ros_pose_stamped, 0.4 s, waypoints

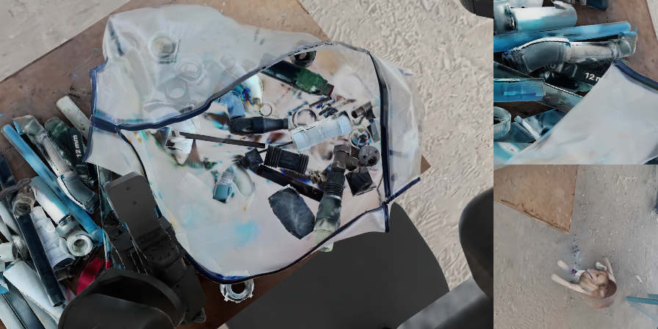R 366 -326 241, 78 24 -58, 28 -96 -2, 105. L 352 291 77, 60 14 -79, -6 -97 -22, 19. Camera 164 182 970, 17 -11 -98, -54 -84 0
right_pose: {position: {x: 0.3658, y: -0.3257, z: 0.2411}, orientation: {x: -0.881, y: -0.121, z: -0.452, w: 0.075}}
right_gripper: {position: 0.1052}
left_pose: {position: {x: 0.3521, y: 0.2915, z: 0.0771}, orientation: {x: -0.944, y: 0.062, z: -0.311, w: 0.095}}
left_gripper: {position: 0.0192}

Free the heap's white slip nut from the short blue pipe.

left_pose: {position: {x: 0.3438, y: 0.2937, z: 0.0748}, orientation: {x: -0.925, y: 0.104, z: -0.330, w: 0.155}}
left_gripper: {position: 0.0075}
